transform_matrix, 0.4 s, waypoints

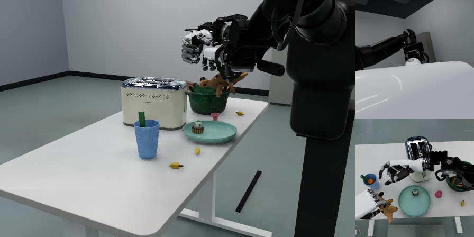R 342 131 296, -63 74 24, 70 68 -23, 32, tips -45 121 184, -47 174 203, -49 123 148, -68 130 137, -88 137 128. L 258 141 207, -1 -63 -78, 57 -64 52, 10, tips 37 118 189, 39 166 199, 43 125 148, 65 130 141, 85 134 133. Camera -102 1095 403, 46 -83 -31, -88 -48 0
right matrix: 0.334 0.698 -0.633 0.342 -0.022 0.677 0.735 0.131 0.942 -0.232 0.242 0.296; gripper: 0.032; thumb: -0.045 0.121 0.184; index: -0.047 0.174 0.203; middle: -0.049 0.123 0.148; ring: -0.068 0.130 0.137; little: -0.088 0.137 0.128
left matrix: 0.825 0.565 -0.006 0.258 0.436 -0.643 -0.629 0.141 -0.360 0.516 -0.777 0.207; gripper: 0.010; thumb: 0.037 0.118 0.189; index: 0.039 0.166 0.199; middle: 0.043 0.125 0.148; ring: 0.065 0.130 0.141; little: 0.085 0.134 0.133

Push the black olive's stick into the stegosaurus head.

right matrix: 0.380 0.693 -0.612 0.365 -0.028 0.670 0.742 0.106 0.924 -0.265 0.274 0.281; gripper: 0.039
left matrix: 0.828 0.543 -0.139 0.317 0.515 -0.835 -0.195 0.054 -0.222 0.090 -0.971 0.084; gripper: 0.000
